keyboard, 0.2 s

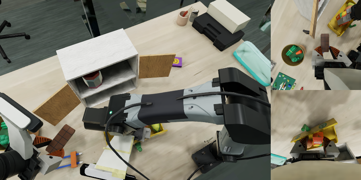R -20 622 151, 8 99 12, -98 5 19, 73. L -255 536 74, 25 89 37, 83 0 -56, 42. Camera 659, 0 89 46, 100 0 0

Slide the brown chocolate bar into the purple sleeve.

R> d5 r20 w1 k2 e2 j2 L> x15
